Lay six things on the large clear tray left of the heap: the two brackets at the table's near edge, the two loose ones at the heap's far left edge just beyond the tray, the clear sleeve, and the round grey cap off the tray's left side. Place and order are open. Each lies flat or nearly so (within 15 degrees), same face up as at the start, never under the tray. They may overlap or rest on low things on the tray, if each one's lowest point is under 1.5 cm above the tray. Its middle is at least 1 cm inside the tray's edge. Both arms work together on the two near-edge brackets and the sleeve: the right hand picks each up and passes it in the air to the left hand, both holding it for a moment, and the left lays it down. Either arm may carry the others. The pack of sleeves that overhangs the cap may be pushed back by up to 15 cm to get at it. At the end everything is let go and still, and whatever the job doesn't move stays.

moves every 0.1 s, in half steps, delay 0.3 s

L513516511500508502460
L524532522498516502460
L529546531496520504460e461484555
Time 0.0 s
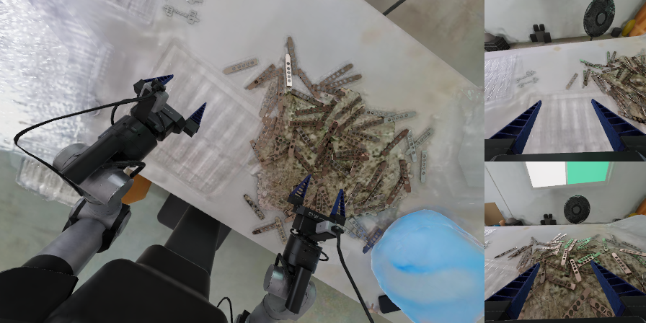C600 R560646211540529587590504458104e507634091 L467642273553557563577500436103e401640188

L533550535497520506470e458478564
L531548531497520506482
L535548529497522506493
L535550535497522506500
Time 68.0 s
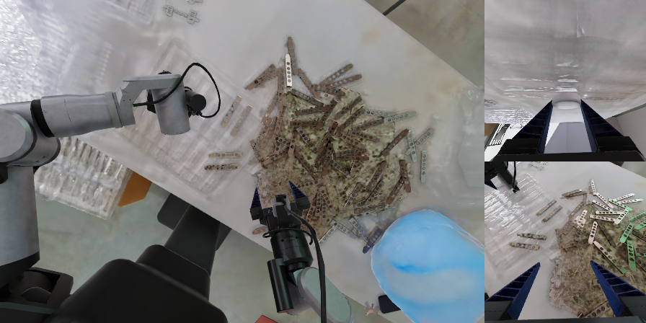C600 R524660205485577563597500522103e569566122 L431683279461590520454500411055e408589244

L498508502498502500522
L500502504500502500518
L500502502
hold
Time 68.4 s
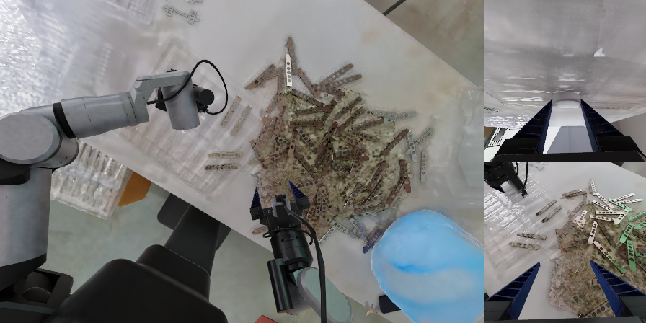C600 R524660205485577563597500522103e569566122 L434688281461590520454500411065e413593243

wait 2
L504480498
L506458497
L516432495
L521420492
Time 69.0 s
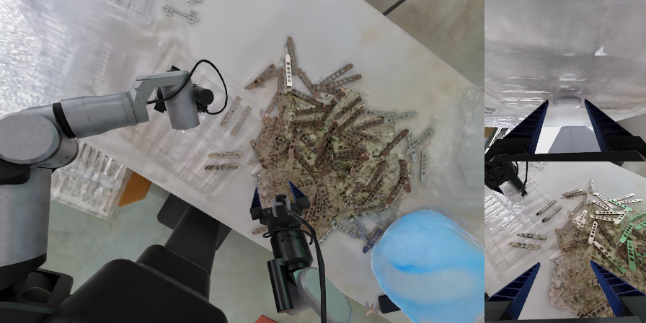C600 R524660205485577563597500522103e569566122 L434688281461590520454500411075e413592243

L519432494
L512452497
L506476497
L504490498
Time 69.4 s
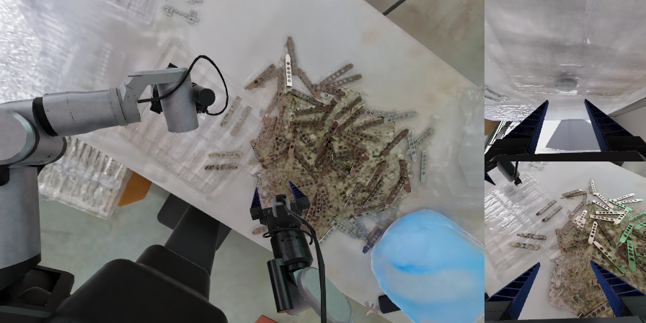C600 R524660205485577563597500522103e569566122 L436675280461590520454500411075e411586244

hold
hold
hold
hold
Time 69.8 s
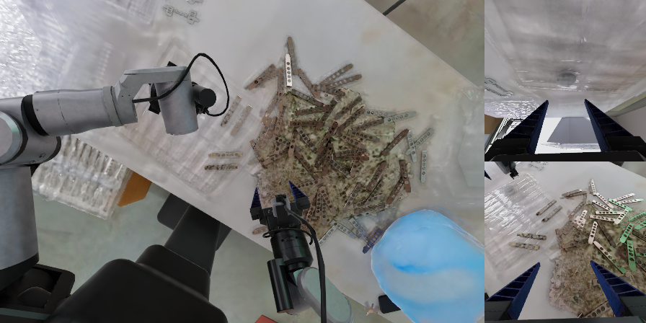C600 R524660205485577563597500522103e569566122 L437671279461590521454500411075e411584245

hold
hold
hold
hold
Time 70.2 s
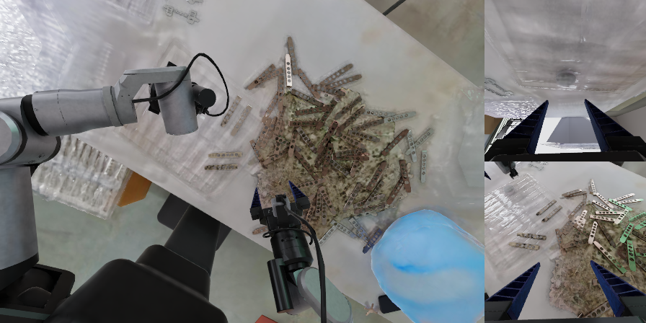C600 R524660205485577563597500522103e569566122 L437671279461590520454500411075e411584245

hold
hold
hold
hold
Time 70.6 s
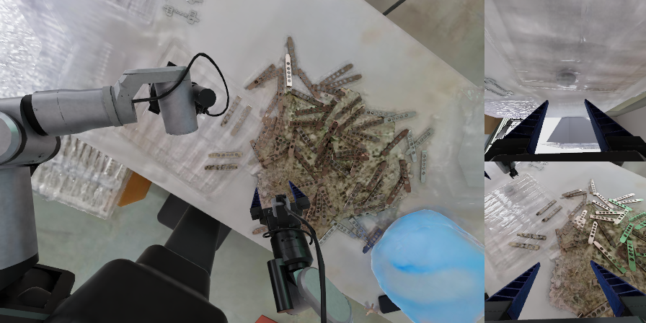C600 R524660205485577563597500522103e569566122 L437671279461590520454500411075e411583245

hold
hold
hold
hold
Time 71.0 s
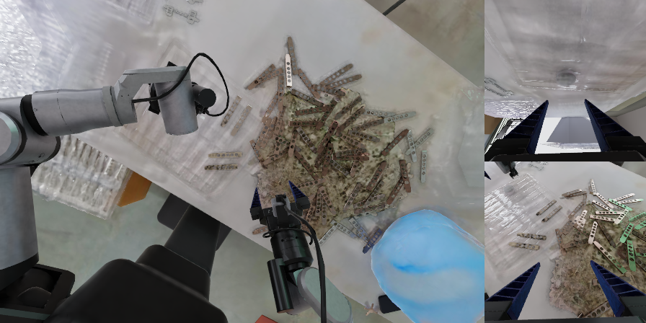C600 R524660205485577563597500522103e569566122 L437671279461590520454500411075e411583245

done
